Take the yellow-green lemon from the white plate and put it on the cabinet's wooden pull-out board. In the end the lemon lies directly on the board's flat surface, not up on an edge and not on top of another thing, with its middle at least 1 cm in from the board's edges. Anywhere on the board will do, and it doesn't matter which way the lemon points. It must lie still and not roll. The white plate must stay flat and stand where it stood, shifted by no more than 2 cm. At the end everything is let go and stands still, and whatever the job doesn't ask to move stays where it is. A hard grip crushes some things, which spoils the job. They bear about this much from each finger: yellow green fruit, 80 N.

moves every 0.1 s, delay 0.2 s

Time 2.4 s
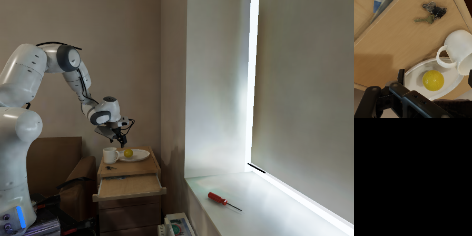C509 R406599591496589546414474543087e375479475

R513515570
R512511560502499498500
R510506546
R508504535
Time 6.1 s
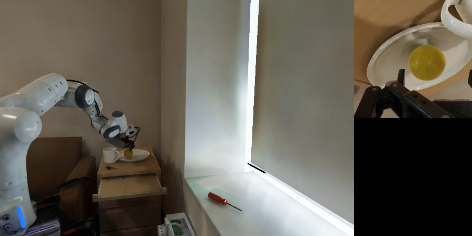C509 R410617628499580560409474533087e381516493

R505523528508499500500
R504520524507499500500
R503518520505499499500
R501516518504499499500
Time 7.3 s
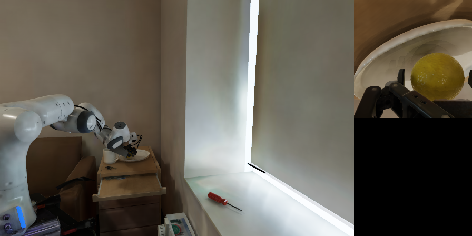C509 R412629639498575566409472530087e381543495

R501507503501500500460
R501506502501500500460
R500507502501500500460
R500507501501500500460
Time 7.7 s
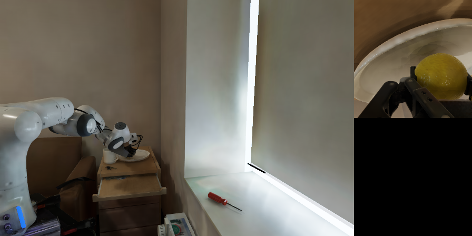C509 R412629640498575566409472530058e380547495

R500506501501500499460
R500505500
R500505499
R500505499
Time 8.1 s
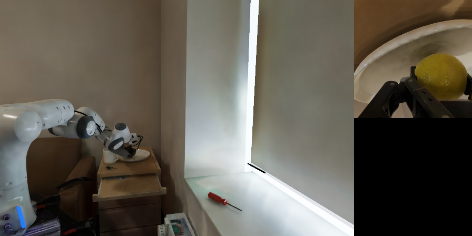C509 R412630641498574567409471529058e380549494

R500505498
R500505498
R500505498
R500505498
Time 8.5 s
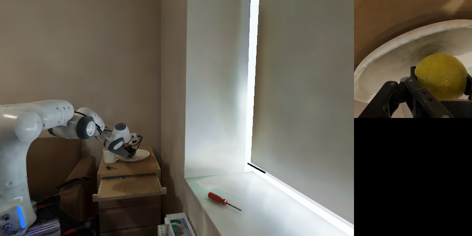C509 R412630641498574567409472529058e380549494

R500505498
R500505498
R500505498
R500505498
R500505498
R500494497
R501483497
R504469487
R507455478
R513448456
R515445436498498502490
R516452418497497502490
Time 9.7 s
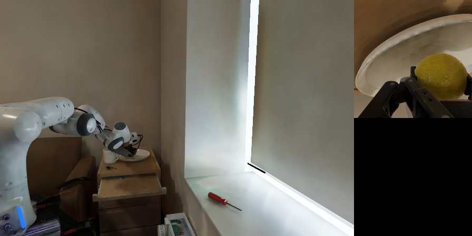C509 R415627640501573568409473531058e382542494

R512461405496496502490
R508471398496495501490
R506478396496495500490
R505485397497495499490
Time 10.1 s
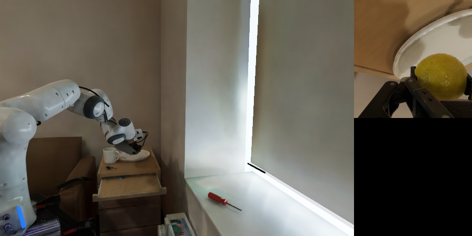C509 R426618624501572569410470533058e396520489

R505488400497495498490
R505492404498494497490
R505495407498494497490
R505502411499494497490
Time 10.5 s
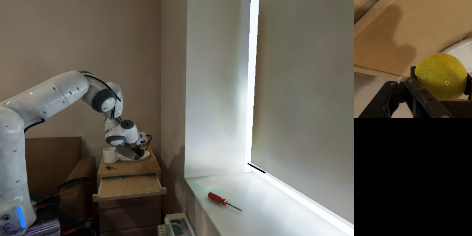C509 R435619597500574568411469534058e416508472

R505508416499494496490
R501515430500494496490
R497520445501494496490
R492522464502494497490
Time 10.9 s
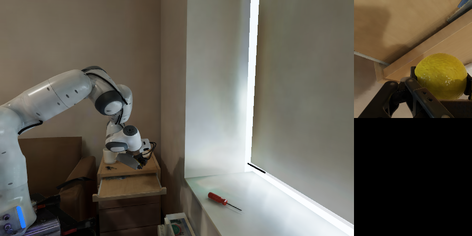C509 R442625572499575566411469535058e430508454

R489521478503495497490
R488517490503495496490
R489512496503496496490
R491506501502496495490
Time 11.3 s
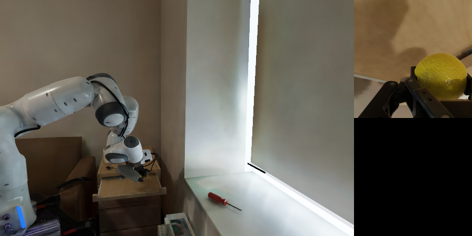C509 R444636559498576565411469534058e437515444

R495500503502496495490
R496496503502496495490
R496497502501496496490
R496497502501496496490
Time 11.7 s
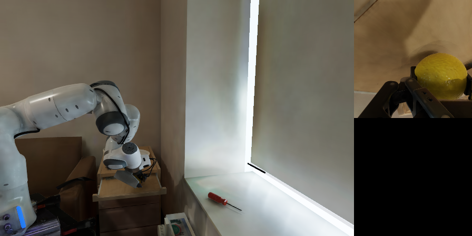C509 R443641558498575566411469533058e439522443

R496497502501496496490
R496497502501496496490
R496497501501496496490
R496497501501496496490
R496497501501496496490
R496497501501496496490
R496497501501496496490
R496497501501496496530
R496497501501496496530
R496497501501496496530
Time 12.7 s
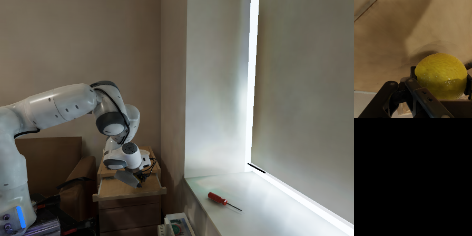C509 R443641559498575566411469533058e439522443

R496497501501496496523
R495493502501497496511
R496491502501498497500
R496490502
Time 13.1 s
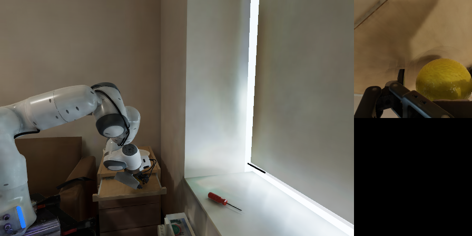C509 R443643558498575566410470531087e439523443

R496492500
R496495498
R497497496
R497498495
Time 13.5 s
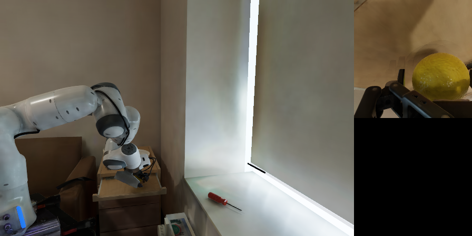C509 R442641560499574567409472530087e439524443

R499498495
R500490490
R501482484
R502467474
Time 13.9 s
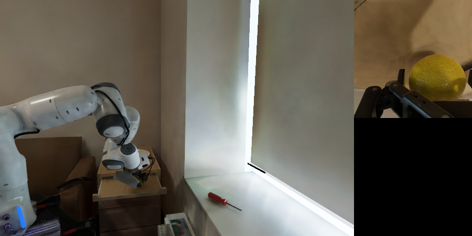C509 R441641560499574567409472530087e439523443

R502454466
R501445463
R499440462
R497456471
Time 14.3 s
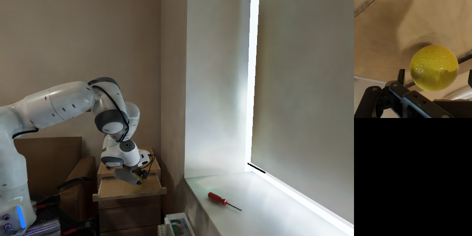C509 R442634555500573568409472530087e440517437

R495473480497500503500
R496489489497500503500
R497496497498501503500
R499498501499502503500
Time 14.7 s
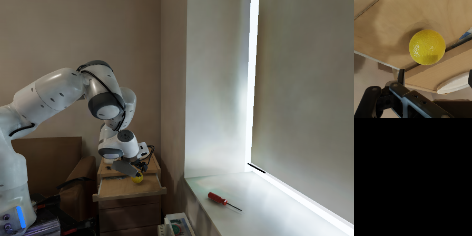C509 R443621547500573568408474528087e439505429

R501498502499502503500
R502498502499502502500
R502498502
R503498502
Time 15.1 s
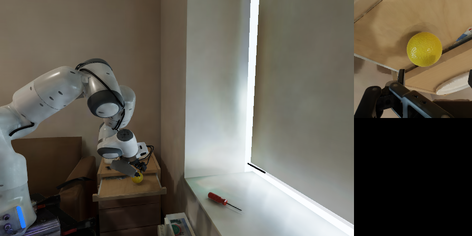C509 R441621546499574567408472528087e438504428

R503498502
R502499502
R502500501
R501501501
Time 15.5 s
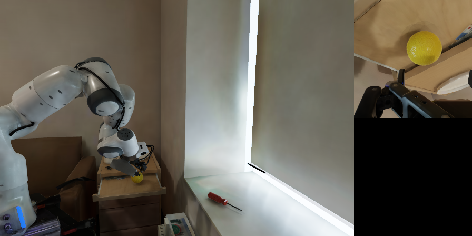C509 R442620546498574567409472529087e438503429

R501502501
R502502501
R502502500
R501503500
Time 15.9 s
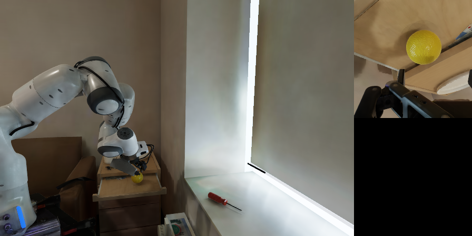C509 R442620546499574567409472530087e437502429

R500503500
R500502500
hold
hold
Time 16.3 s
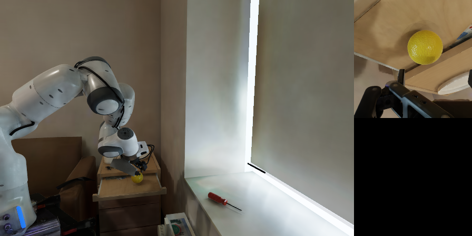C509 R442620546499575567409472530087e437502429

hold
hold
hold
hold
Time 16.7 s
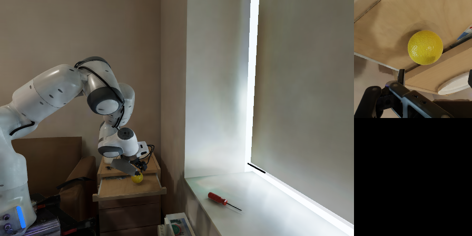C509 R442620546499575567409472530087e437502429

hold
hold
hold
hold
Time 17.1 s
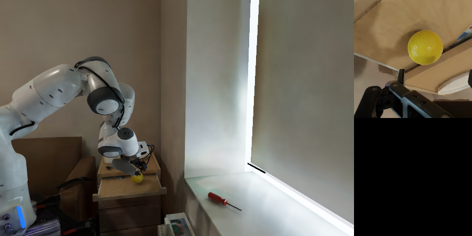C509 R442620546499575567409472530087e437502429

hold
hold
hold
hold
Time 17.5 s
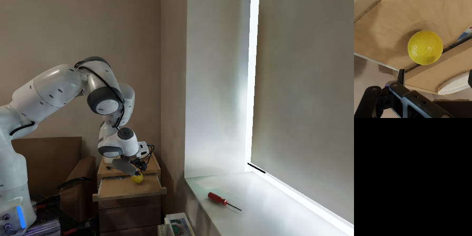C509 R442620546499575567409472530087e437502429

done
